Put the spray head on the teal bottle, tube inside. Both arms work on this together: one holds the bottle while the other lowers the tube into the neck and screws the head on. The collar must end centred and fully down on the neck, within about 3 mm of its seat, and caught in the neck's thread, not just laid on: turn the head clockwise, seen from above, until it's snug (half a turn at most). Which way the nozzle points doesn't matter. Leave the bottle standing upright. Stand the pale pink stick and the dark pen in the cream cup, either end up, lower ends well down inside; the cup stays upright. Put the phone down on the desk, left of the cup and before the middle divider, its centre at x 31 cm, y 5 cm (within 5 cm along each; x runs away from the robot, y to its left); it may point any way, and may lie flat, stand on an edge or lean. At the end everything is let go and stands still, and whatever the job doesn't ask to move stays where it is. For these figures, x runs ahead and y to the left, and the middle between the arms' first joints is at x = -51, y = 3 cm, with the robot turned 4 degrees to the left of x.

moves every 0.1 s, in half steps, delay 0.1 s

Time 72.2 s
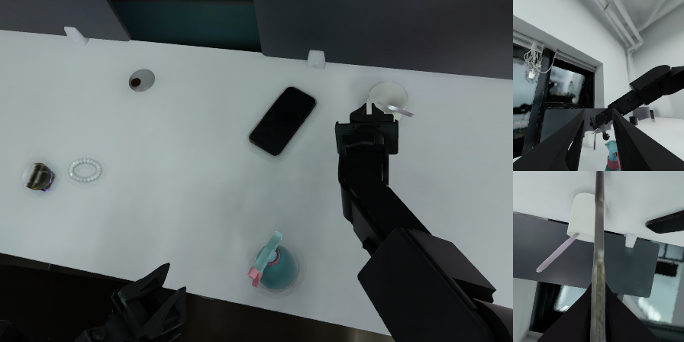C567 R531667348521540589403517515010e529602244 L452639268561436546561500421038e349654248

R482432504502504501491
R478440507499504504491
R488440513501508506491
R490430520504514505491
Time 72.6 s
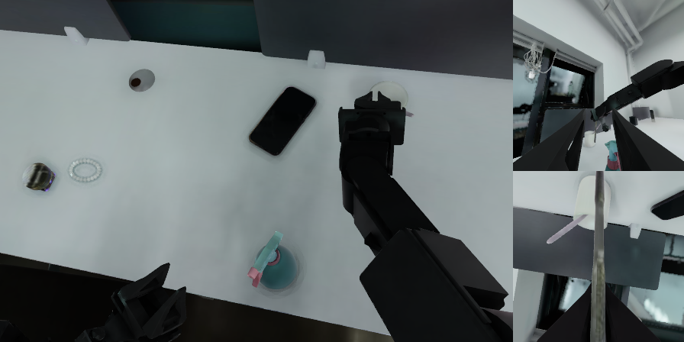C567 R533657348525542587403514520010e529597241 L452639268561436546561500421038e349654248

R490426527507514505491e477492501
R490430532507512505491e479498505
R498450533507508505491
R502464536506506502491
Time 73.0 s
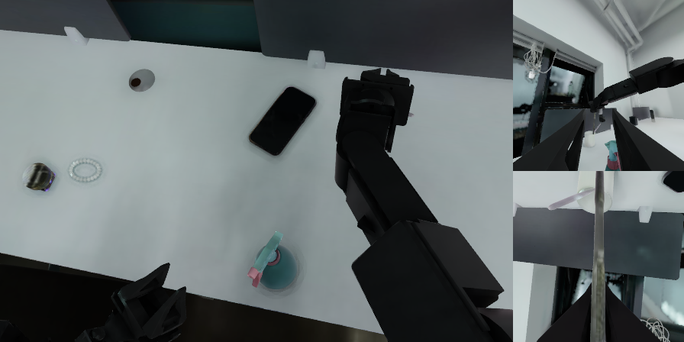C567 R535645352532543585406508532009e526596241 L452639268561436546561500421038e349654248

R503488537
R503506541
R507514539
R511508540
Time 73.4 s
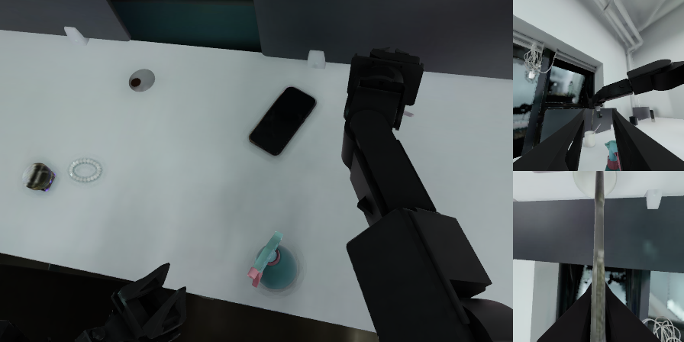C567 R538642358533542585406505534009e523600244 L452639268561436546561500421038e349654248

R510502537
R508502533
R500502524
R494502518
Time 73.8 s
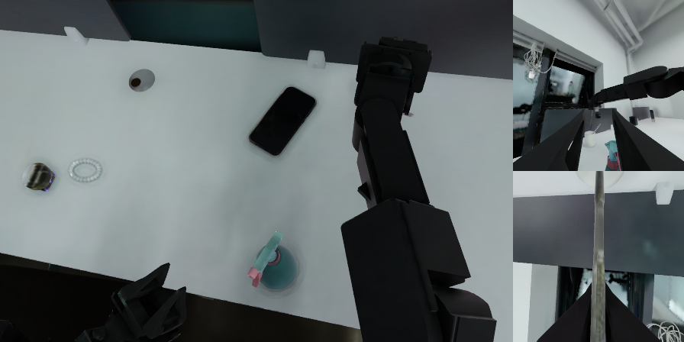C567 R543643364533542585406505534009e519607248 L452639268561436546561500421038e349654248

R489500512
R483500507
R479504505
R479506505
